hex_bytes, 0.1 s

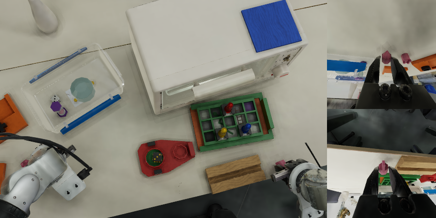R 256 787 86, -13 93 35, -94 -1 -34, 18. L -243 788 108, -25 93 28, -76 -1 -65, 18. Camera 819, 0 97 26, 100 0 0

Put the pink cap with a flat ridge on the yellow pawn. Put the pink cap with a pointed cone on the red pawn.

7C47F17DA8007DB86EFFF7FA7E27818348377CDFFF
